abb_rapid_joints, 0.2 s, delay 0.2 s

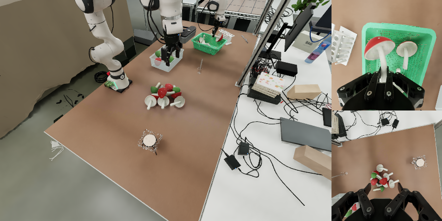R joints -12 0 6 -95 1 98 3, 566 -574 456, 5 2 -100, -15 -99 -3, 88. L joints -29 12 28 -126 -7 134 8, 542 521 149, -3 1 -100, -8 -100 -1, 20. Camera 851 -1144 874, -31 51 -80, 87 48 -2
T_ROB_R: MoveAbsJ [-11.8,0.0,6.0,-95.4,1.4,97.6,3.0], vmax, fine, tool0;
T_ROB_R: g_MoveTo 87.8;
T_ROB_L: MoveAbsJ [-28.6,12.5,27.6,-125.7,-6.9,133.8,8.4], vmax, fine, tool0;
T_ROB_L: g_MoveTo 19.8;

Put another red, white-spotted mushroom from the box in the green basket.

T_ROB_L: MoveAbsJ [-26.0,21.7,24.0,-126.5,-14.9,144.2,13.0], vmax, fine, tool0;
T_ROB_L: g_MoveTo 0.0;
